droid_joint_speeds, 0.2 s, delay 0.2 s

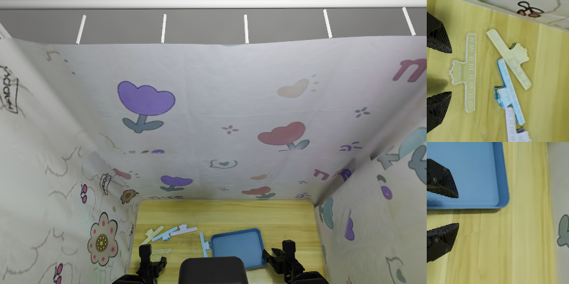R joints 37 -26 -4 -112 -31 37 8, 249 -277 65, 51 27 -82, 15 -96 -22, 39. L joints 38 20 1 -118 37 46 22, 211 283 42, 42 5 -91, 12 -99 0, 58. Camera 76 -12 1446, 50 1 -87, 0 -100 -1

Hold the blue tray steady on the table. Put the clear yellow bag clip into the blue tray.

[-0.25, 0.06, 0.17, 0.37, 0.10, -0.17, 0.08, 0.72, -0.16, 0.00, -0.08, 0.26, -0.07, -0.09, -0.06, 0.39]
